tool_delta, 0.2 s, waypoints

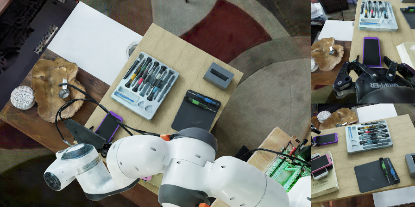R -204 1397 216, 33 77 56, 86 0 -51, 88. Camera 1643, 0 97 24, 100 0 0

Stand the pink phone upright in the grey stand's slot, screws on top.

R519521467501500499499
